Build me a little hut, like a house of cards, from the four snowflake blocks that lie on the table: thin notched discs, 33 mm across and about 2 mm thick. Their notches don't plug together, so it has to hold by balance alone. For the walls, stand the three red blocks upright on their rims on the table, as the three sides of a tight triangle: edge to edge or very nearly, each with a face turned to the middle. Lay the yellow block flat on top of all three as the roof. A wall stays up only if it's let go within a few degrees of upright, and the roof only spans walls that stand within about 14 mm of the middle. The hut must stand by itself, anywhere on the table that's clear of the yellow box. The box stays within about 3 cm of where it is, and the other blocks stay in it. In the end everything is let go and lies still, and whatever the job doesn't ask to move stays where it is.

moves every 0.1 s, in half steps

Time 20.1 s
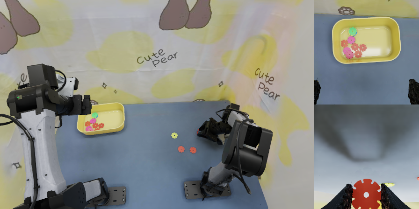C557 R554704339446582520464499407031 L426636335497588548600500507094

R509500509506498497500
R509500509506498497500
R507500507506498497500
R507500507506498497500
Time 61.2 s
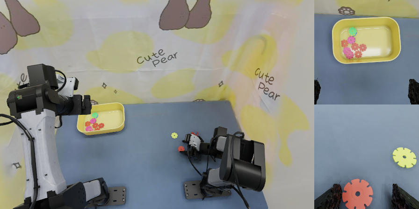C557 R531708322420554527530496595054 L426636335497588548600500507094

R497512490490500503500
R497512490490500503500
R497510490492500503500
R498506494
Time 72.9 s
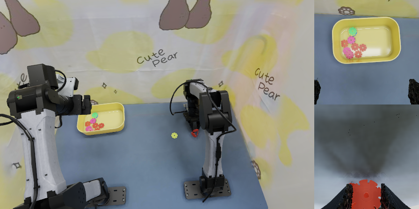C557 R552708344513586451598494517031 L426636335497588548600500507094

R480498496498508506500
R488498499498504504500
R494498500498502500500
R494498500
R492496499
R490496499
R490496499
R490496499
R492496499
R492496499
R492496499
R492496499
R492496499
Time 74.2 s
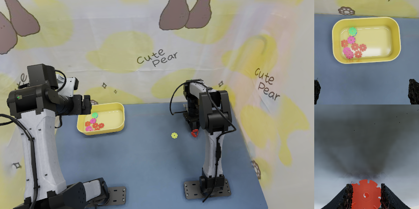C557 R552708344513586451599495516031 L426636335497588548600500507094

R492496499
R492496499
R494496500
R496496496
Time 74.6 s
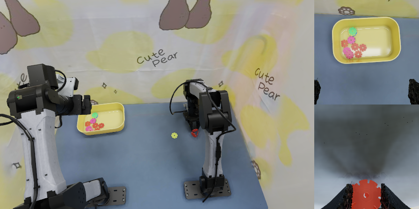C557 R551708345513586451599494516031 L426636335497588548600500507094

R496496496
R496496496
R498496496
R498496496
R496496496
R496496496
R498496494
R498496494
R498496494
R497496494
R497496494
R498496494
R498496494
R498496494
R498496494
R498496494
R498496494
R498496496
R498498496
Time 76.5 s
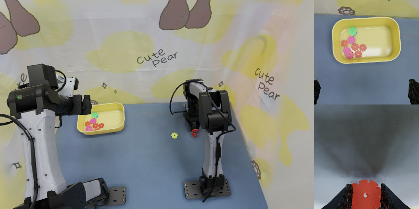C557 R551708344512586451599495515031 L426636335497588548600500507094

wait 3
R500502498
R500506496496500500500
R500506496
R500506496
R500504498
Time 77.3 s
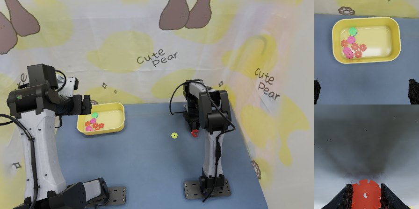C557 R551708344512585449599495515031 L426636335497588548600500507094

hold
hold
hold
hold
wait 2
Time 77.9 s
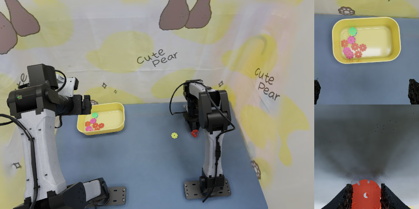C557 R551709343512585449599495515031 L426636335497588548600500507094

R500500502500500500535
R500500502500500500535
R500500502502500500520
hold
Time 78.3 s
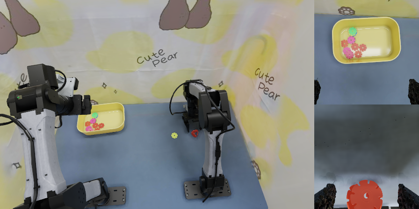C557 R551709344512585449599495515066 L426636335497588548600500507094

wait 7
R497460518518500501500
R495418534534500505500
R473416534550500506500
R452426528557498509500
R427464512557498511493
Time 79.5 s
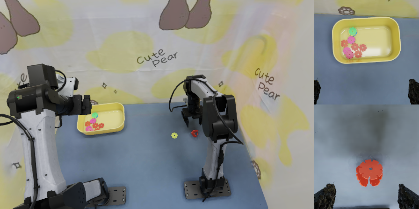C557 R547698345511594467599494516065 L426636335497588548600500507094

R411500507555498513493
R434512519543502512500
R434514527547504516493
R427514528553504520493
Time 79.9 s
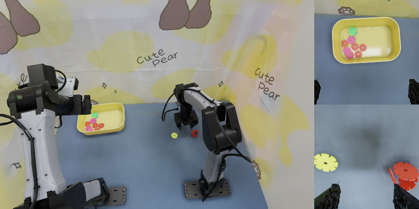C557 R537700341508598481598496517055 L426636335497588548600500507094

R436510519547504520500
R428510518544502522500
R434514525540504523500
R440518517536504521500
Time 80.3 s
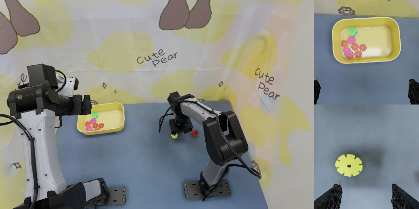C557 R529705337502600493598500518053 L426636335497588548600500507094

R444512519534502521500
R452502528533502519500
R465502533525502514500
R475504534517502511500
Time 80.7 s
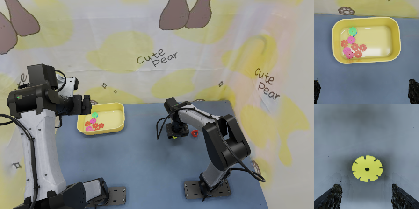C557 R525707335498600499598503518053 L426636335497588548600500507094

R481504531513502509500
R486508525509502507500
R490512521508502505500
R494508524508502501500
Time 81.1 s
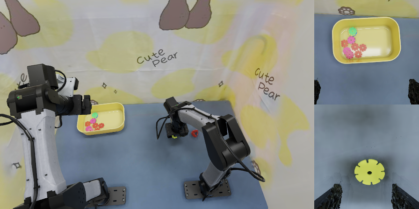C557 R524708336497600499598503518053 L426636335497588548600500507094

R500500528510502497500
R498498528510502497500
R496496528510502499500
R496496528510502499500
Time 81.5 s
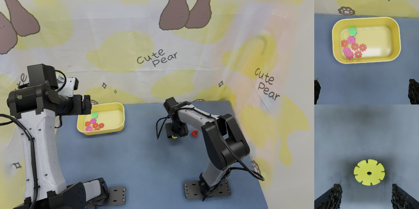C557 R524708336497600499598503518053 L426636335497588548600500507094

R496496528510500499500
R496496528510500499500
R496496528510500499500
R496496528510500499500
R496496528510500499500
R498496526510500499500
R498496522510500499500
R499498518508500501500
